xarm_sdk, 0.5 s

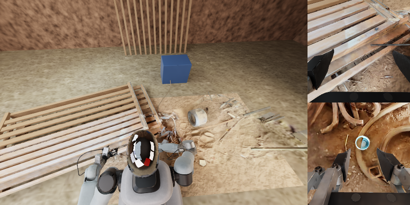R 409 -223 48, 36 -35 -87, -70 -71 -1, 43. L 302 327 436, 78 -23 -58, -28 -96 0, 92. Camera -100 -35 1562, 63 -4 -77, -7 -100 -1
right.set_servo_cartesian([408.8, -222.6, 48.5, -179.6, -30.0, -45.0])
right.set_gripper_position(392)
left.set_servo_cartesian([301.9, 326.8, 436.3, 179.7, -54.7, -16.0])
left.set_gripper_position(850)

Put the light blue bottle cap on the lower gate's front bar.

right.set_servo_cartesian([417.4, -231.0, 23.9, -179.8, -30.0, -45.1])
right.set_gripper_position(401)
